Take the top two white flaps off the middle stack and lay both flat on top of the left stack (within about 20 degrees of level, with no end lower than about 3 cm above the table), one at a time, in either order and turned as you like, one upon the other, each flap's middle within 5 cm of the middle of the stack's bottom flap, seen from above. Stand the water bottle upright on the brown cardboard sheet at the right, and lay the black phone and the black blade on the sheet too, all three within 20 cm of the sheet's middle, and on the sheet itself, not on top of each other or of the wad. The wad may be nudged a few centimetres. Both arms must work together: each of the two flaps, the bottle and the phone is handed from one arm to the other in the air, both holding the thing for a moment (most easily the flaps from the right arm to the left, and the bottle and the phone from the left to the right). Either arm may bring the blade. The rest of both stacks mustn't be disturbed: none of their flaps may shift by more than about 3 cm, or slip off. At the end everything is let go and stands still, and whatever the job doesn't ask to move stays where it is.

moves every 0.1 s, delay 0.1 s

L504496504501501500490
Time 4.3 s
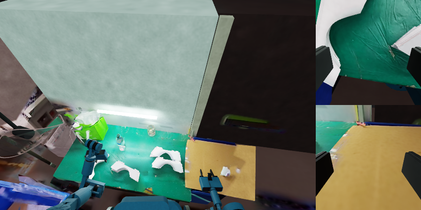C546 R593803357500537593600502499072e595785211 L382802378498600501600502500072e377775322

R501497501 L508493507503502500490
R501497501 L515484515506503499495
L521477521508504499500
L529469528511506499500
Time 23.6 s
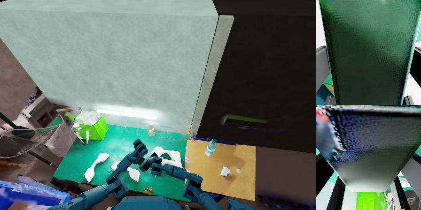C546 R470799371462588529438499421071e562765327 L460801379493600504563501578073e423764329

Re509490512 L500485500e488488516
Re511488514 L493478502501506501481
R502499502 L490475500502512501481
R508500500 L485483499502519501491
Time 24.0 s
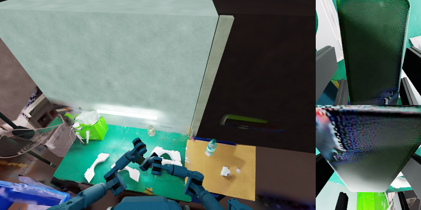C546 R470799371462588529438499421071e566764329 L458791378494600506573500568057e415760335

R516501499500501500490 L481493499502524501500e461495516
R533501500500503500490 L479496499503524501500e455495516
R546501499500503500490e543506504 L477495500503524502500
R559502500500504500490e551509499 L480496499502525502500
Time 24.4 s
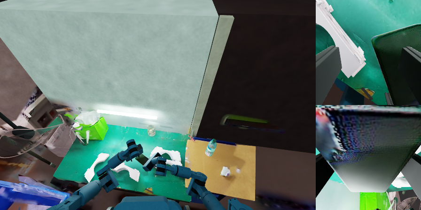C546 R482799371462587530436499423071e575767328 L451789377495599511591500541055e404759338

R567503500500504499490 L482497498502525502500
R568503498499504499490 L482499499503524502500
R568502498500505500490 L484499499503524501500
R568502499500505500490e548513477 L486500499502524501500e480505497
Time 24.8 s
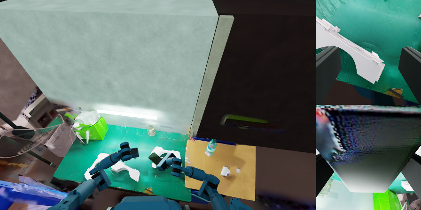C546 R510799371465587534431500428071e596772323 L444788377499599516600501504055e392759340

R568503498499504499490e544513474 L487501499502525502500e484506495
R565502497499504500490 L491503498502525502500
R566501498500504500490 L491504499502524502500
R566502497500504500490e545503470 L491504500502524501500
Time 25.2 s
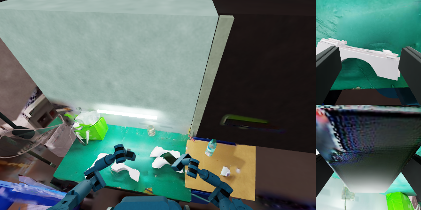C546 R540800371469588536427501432071e615777311 L440789376503598519594504465055e384760339

R566502496500504500490e540503466 L492504500502524501500e484506493
R564503495499504500490 L492504500502524502500e489508492
R565504495499504500490 L495506498502524501500
R565505494500505500490e539495461 L493505499502524501500
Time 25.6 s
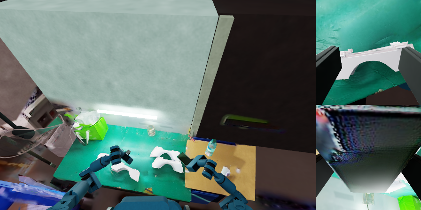C546 R569802370471588537423502437071e633777296 L438790376509597521574507433055e376761337

R565506493500505500490e533495459 L492505500502524502500
R559508493500504501490 L493505500502524502500e487504494
R558510494500504501490 L493504499502524501500e490506492
R543523495499503501490 L495505498502524501500
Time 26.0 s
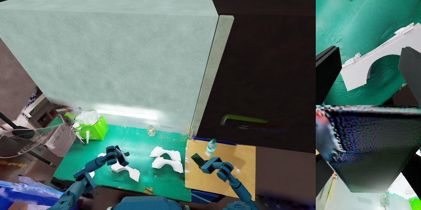C546 R597806368474588540419503442071e645776279 L436792375515597519543511410055e367760336

R529535497e504503471 L493505500502524502500
R513536497e496508479 L493505500502524502500
R503532499 L493504500502524501500e488500495
R498521501 L492505500502525501500e490502495
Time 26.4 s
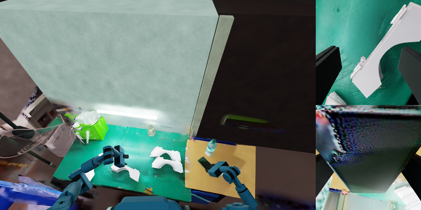C546 R608822366475589540418503443071e647776268 L434794375519597516506515401055e361758334

R495512501 L493505499502524501500
R493508502 L493505499502524502500
R493507503 L494505500502524502500
R493502503 L494504500502520501500
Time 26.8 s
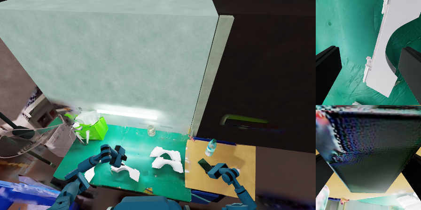C546 R609828366475589539418503443071e646778265 L432797374523597511468518407055e357757333

R492497503 L495503500501516501500e497501498
R500500500500500500490 L500500500500500500500
R500500500500500500490 L500500500500500500500
R492497504 L498501499500505501500
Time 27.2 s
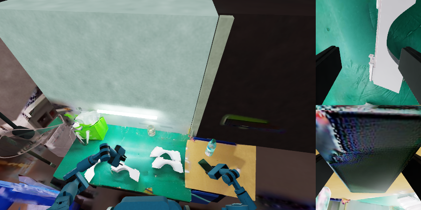C546 R610828365476588540417503444071e645778264 L431797373523597509457518412055e355757333

R492495503 L498501500
R493495503
R493496503
R493496503
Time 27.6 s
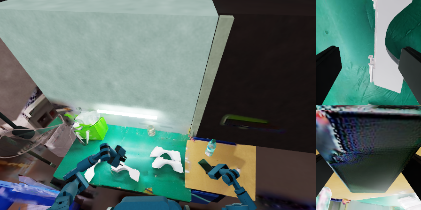C546 R610828365476588540417503444071e645778264 L430797374523597509456518412055e355757333

R493496503500499501514
R493496503
R494489503
R494482502
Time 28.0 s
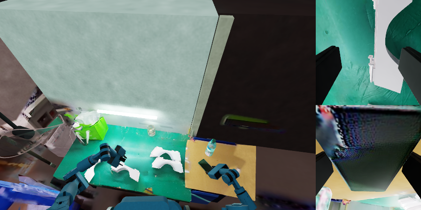C546 R610827364477589539418503443073e646778265 L430797374523597509456518412055e355757333

R492472503
R490466504
R486453507
R482443509
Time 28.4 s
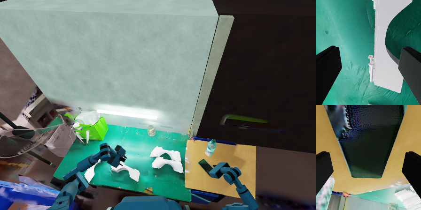C546 R609815364477589538418503443073e646776271 L430797374523597509456518412055e355757333

R468448513503498502485e492498540
R456457515504498502485e481504542
R439473515505497503493
R429486516506496503500
